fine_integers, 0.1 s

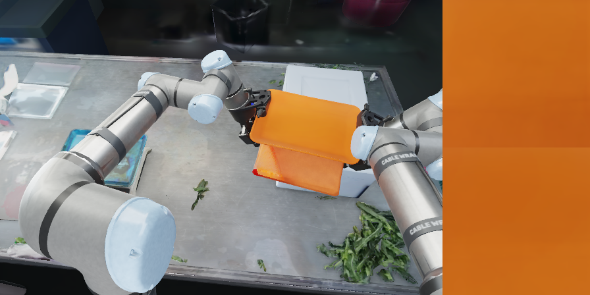R 455 -385 238, 12 42 -90, 96 -29 -1, 53. L 532 -123 237, -14 -44 -89, -96 28 2, 52. Camera 2 -32 956, 56 4 -83, 3 -100 -3
45529,-38523,23817,-22686,-16827,-5050,5270,53244,-12345,23728,16390,-21751,3813,5232

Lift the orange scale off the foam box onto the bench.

44556,-36676,24312,-22580,-16859,-5226,5277,51793,-11295,24349,16258,-21747,4032,5242
